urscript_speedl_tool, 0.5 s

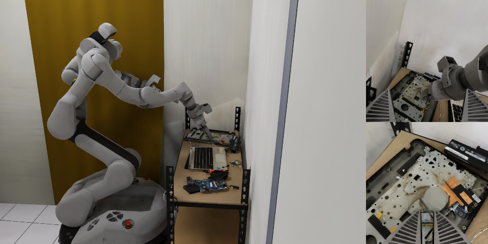R 166 819 1985, 46 86 20, 34 3 -94, 19. L -37 609 2043, 92 38 -11, 2 -32 -95, 118. Camera 845, 0 34 94, 100 0 0

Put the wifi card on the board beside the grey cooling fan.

speedl(in_tool([0.034, -0.001, -0.060, -0.01, 0.00, 0.00]), a=5) # right
rq_move(230) # right
speedl(in_tool([0.000, 0.000, 0.000, 0.00, 0.00, 0.00]), a=5) # left
rq_move(3) # left
